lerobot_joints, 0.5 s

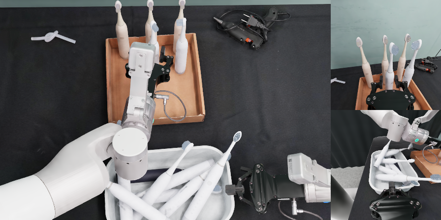R joints 26 50 -49 -77 39 -16 64, 368 -120 76, 3 96 -29, 100 -4 -1, 0. L joints -60 17 95 -65 -79 -12 42, 650 29 100, 95 -14 -29, -14 -99 2, 35. Camera 171 7 978, 37 0 -93, -1 -100 0
{"right_j1.pos": 26.2, "right_j2.pos": 49.9, "right_j3.pos": -49.5, "right_j4.pos": -76.8, "right_j5.pos": 39.2, "right_j6.pos": -16.3, "right_j7.pos": 63.5, "right_grip.pos": 0, "left_j1.pos": -59.8, "left_j2.pos": 17.0, "left_j3.pos": 95.1, "left_j4.pos": -65.0, "left_j5.pos": -78.9, "left_j6.pos": -12.1, "left_j7.pos": 42.4, "left_grip.pos": 50}

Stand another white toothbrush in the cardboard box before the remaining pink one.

{"right_j1.pos": 26.2, "right_j2.pos": 49.9, "right_j3.pos": -49.5, "right_j4.pos": -76.8, "right_j5.pos": 39.2, "right_j6.pos": -16.3, "right_j7.pos": 63.5, "right_grip.pos": 0, "left_j1.pos": -59.9, "left_j2.pos": 18.6, "left_j3.pos": 95.4, "left_j4.pos": -68.6, "left_j5.pos": -78.5, "left_j6.pos": -12.1, "left_j7.pos": 44.3, "left_grip.pos": 55}
